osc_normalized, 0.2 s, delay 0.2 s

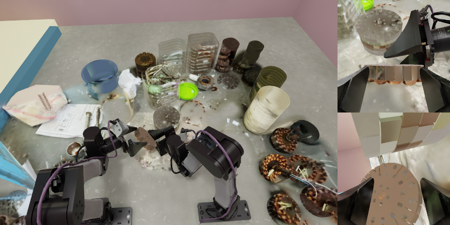R 325 42 43, 82 45 -35, -29 -19 -94, 75. L 297 100 116, 50 -86 -12, -86 -50 1, 83. Camera -85 -5 837, 57 -3 -82, -6 -100 0

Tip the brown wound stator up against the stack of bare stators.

[-0.020, -0.056, 0.006, -0.007, -0.001, -0.015, -0.73, 0.026, -0.029, 0.000, 0.002, 0.004, 0.010, -0.77]
